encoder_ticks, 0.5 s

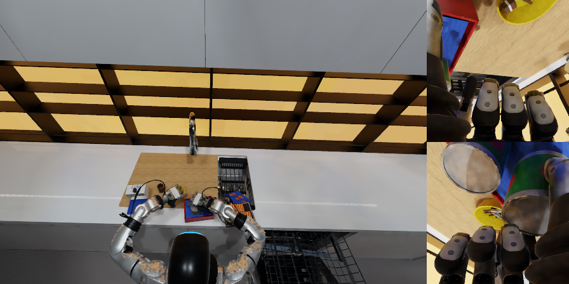R joints -63 -43 48 -9 -26 -7 38, 311 25 107, 6 14 -99, -51 -85 -15, 53, tips -10 -63 143, -10 -130 145, 3 -82 91, 19 -84 92, 32 -91 84. L joints -53 71 -38 -1 23 -29 -30, 343 118 117, 12 -13 -99, 69 -70 17, 65, tips -10 63 141, -9 144 141, 6 89 85, 19 95 85, 32 100 78. Camera -66 -42 963, 71 -1 -71, 1 -100 3
1334,1553,2600,1945,1748,1966,2481,53,-10,-63,143,-10,-130,145,3,-82,91,19,-84,92,32,-91,84,1443,2858,1615,2038,2305,1721,1710,65,-10,63,141,-9,144,141,6,89,85,19,95,85,32,100,78

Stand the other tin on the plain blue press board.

1345,1569,2619,1966,1710,1953,2440,37,-10,-63,143,-10,-131,145,3,-82,91,19,-84,92,32,-91,85,1443,2858,1615,2038,2305,1721,1710,68,-9,63,141,-9,143,141,6,89,85,19,95,84,32,100,78
